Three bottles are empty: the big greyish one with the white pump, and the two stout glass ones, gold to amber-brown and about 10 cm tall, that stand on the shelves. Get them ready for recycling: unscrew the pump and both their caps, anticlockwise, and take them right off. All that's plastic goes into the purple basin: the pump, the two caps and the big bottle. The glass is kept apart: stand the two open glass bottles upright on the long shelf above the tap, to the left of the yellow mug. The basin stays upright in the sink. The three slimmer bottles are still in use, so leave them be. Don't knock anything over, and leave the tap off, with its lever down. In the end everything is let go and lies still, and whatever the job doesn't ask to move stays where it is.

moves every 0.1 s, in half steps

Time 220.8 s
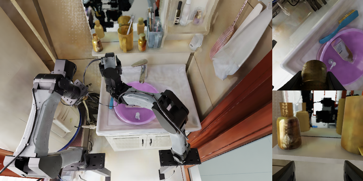C556 R466640396486494599599498513059 L435655344508593535565468569030

R608486488504510502500 L530532505495528508490
R605488490504508504500 L536540505495534508490
R571486489504504504500 L526530506497526508490
R567486490504502504500 L528530505497528508490
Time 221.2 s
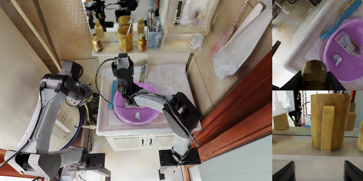C556 R481640396492494600600497508059 L439659344510594532574472561030

R573488491504502504500 L531534507497532508490
R591490492504504504500 L535542507495536510490
R567484492506502505500 L528532505495528508490
R565482496505500507500 L530532505497530508490
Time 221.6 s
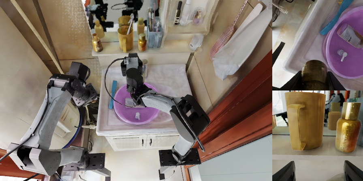C556 R492641397495494600600497505059 L443664345511595527582475551030

R568488502504498504500 L533536507497534510490
R580490505 L536542505495538510490
R568486504503498506500 L542552506495544512490
R550488501504494504500 L548556506495550514490
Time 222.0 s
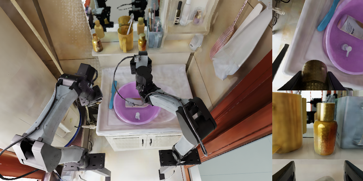C556 R504640400497494600600497503059 L449670346512597523591480537030

R527490494502494504500 L554560505493554515490
R513492489502494504500 L552564507493556515490
R505492486502496504500 L552564507493556515490
R507494487 L550562505493556515490
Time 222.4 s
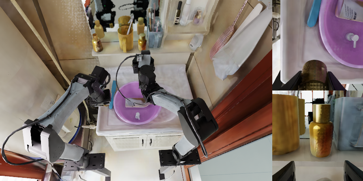C556 R506640401494493600600498505059 L456678347511598516598486515030

R509494487 L552562503493558513490
R509494487 L552562505493558513490
R507492491 L550562503493556513490
R505496494 L546556502495552514490
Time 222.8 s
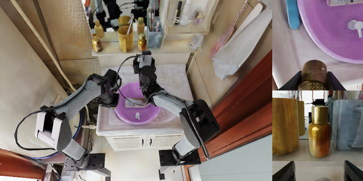C556 R506639399494493600600499506059 L464688348508599507599493489030

L538540503497542510490
L532532505499536508490
L531524509502532504490
L531520511504530504490
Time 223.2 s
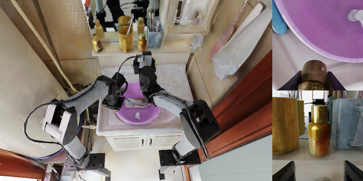C556 R507640399494493600600499506059 L468695348504600501595497470030

L529514511504526502490
L527510513504522502490
L525504514504518500490
L527504517506518501490
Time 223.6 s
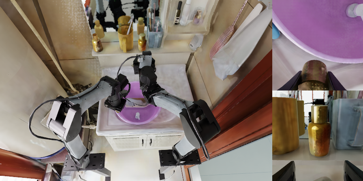C556 R507640399494493600600499506059 L470698347502600499593498463030

L529504517506518501490
L529504515506518501490
L525500514506514499490
L521496514506510497490
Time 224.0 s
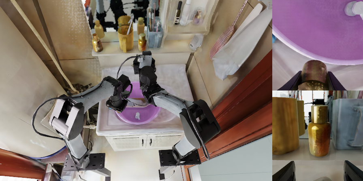C556 R507640399494493600600499506059 L471700348500600498591499458030

L521494514506508497490
L519494514506508497490
L519494514506506497490
L519494512506506497490
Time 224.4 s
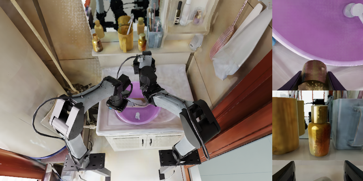C556 R507640399494493600600499506059 L472700349501600499590499456030

L515496509504504498490
L510498505
L504500502
hold
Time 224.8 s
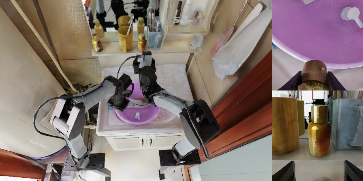C556 R507640399494493600600499506059 L473699349502600500589499455030

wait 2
R499500514 L506510503
R499500530 L509520507
R497500558 L517542510
R488500583 L521560512
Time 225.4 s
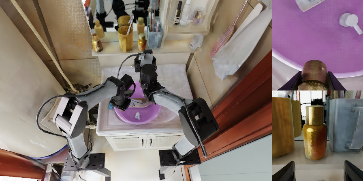C556 R508639404496493600600499504059 L476703352503600503589499454030

R484500583 L517560508
R483500579 L514568501496498504490
R483500577 L516576503496496504490
R481502571 L512578497494496503490
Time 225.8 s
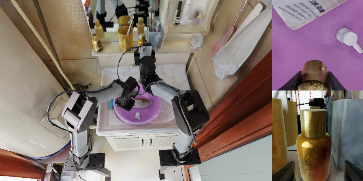C556 R508639415496492600600499504059 L482713356504600505588499452030

R483506555 L507586491489494505490
R484506541 L507588491491494505490
R487504533 L501580486491494505490
R488506525 L499576486491496505490
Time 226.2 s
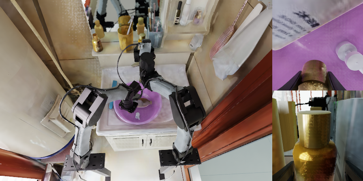C556 R507639420496492600600499504059 L486725359504600504588498453030

R488508521 L497574488491496505490
R488510517 L493562487491496505490
R488508517 L491546485491496505490
R490510517 L493522489494494503490
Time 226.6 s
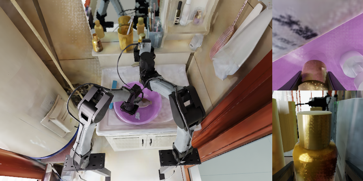C556 R507639420495492600600499505059 L486733359503600502588499453030

R490508517 L493512491496494502490
R493510513 L495508491498496502490
R495504508 L495508491
R498500504 L495508491
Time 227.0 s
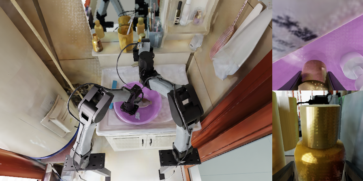C556 R506640422494493600600499506059 L486733359503600502588499453030

L493508489496496502490
L493508489496496502490
L493508491
R500500500500500500460 L493508491496498502514
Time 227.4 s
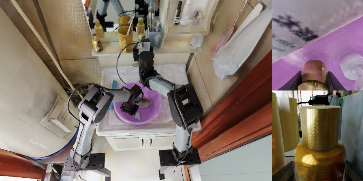C556 R506640422494493600600500506052 L486734359502600502589499454030

R500500500500500500460 L493506491496498502514
R500500500500500500460 L495504491498500502512
R500500500500500500460 L495504493
R500500500500500500460 L496502496
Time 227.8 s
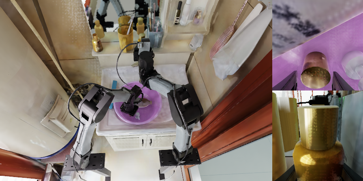C556 R506640422494493600600500506045 L485734358502600501589499454042

hold
R500496496 L504486504
R501490492 L507474511
R502486482 L507444513
R503482470 L510414521507502495500
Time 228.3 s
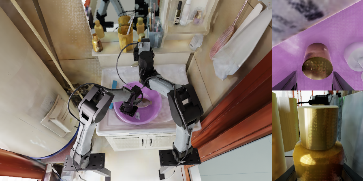C556 R506640422494493600600500506045 L483733355498600496589500455042

R503480466 L512410527511502491500
R504478454 L508394525519508488500
R505476444 L499386516521512486500
R502472434 L486384501521516486500
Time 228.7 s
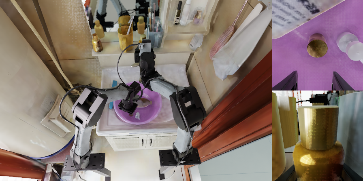C556 R507640419494495600600499506045 L484721355502600501588499452042

R497472445 L482418494515514491500
R497474442506498499490 L475428488515518493518
R500478434506498499490 L466430481517522494518
R499480424506498497490 L458414474521526492509
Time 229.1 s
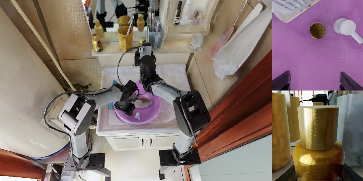C556 R507640412493496600600498507045 L480711351506600507583499445059

R498476438508498497490 L469424489519522492500
R495480443511496493490 L463430489519522492500
R495484445511494491490 L451436481519524494500
R492488439509492487490 L442426475521528492500
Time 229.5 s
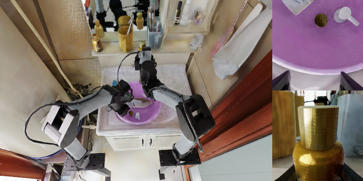C556 R507641406491495599599495509045 L473702347510598514577501437060

R491480449509492491490 L461436488519522492500
R489480449513490489490 L467434491519526492500
R485486446513486485490 L465434487517528492500
R481492442512484481490 L463426485519530490500
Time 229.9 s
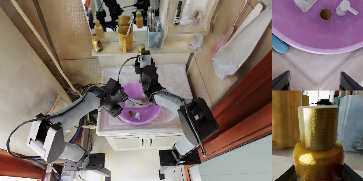C556 R506642401487493599599489512045 L466692345514597521571505429060

R479494444512482479490 L480412496521532488500
R477492444514480481490 L496408504521534488500
R477492444514480479490 L507398513521536486500
R475496443514480479490 L518380526528536482500
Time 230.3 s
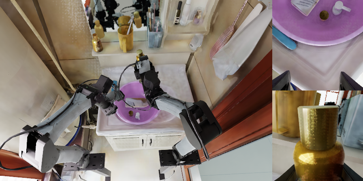C556 R504645397480493598596481518045 L463684344519595523562507422060

R475494443516480479490 L522372528530534483500
R475496445516480479490 L522374526530534483500
R480492454512484483490 L516402518523526486500
R482492454512484483490 L515404515521526486500
